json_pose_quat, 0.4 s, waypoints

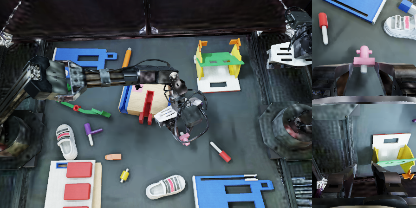R 161 -388 186, 30 12 -95, -2 99 12, 31. L -11 -101 53, -62 -18 -77, -43 89 13, 33. Camera -231 -17 837, 39 0 -92, -3 -100 -1
{"right": {"position": [0.161, -0.388, 0.186], "rotation": [0.153, -0.003, 0.986, 0.063], "gripper": 0.031}, "left": {"position": [-0.011, -0.101, 0.053], "rotation": [0.342, 0.232, -0.910, 0.014], "gripper": 0.033}}

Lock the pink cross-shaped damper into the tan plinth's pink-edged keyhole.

{"right": {"gripper": 0.032}, "left": {"position": [0.019, -0.078, 0.097], "rotation": [0.369, 0.497, -0.785, -0.028], "gripper": 0.000}}
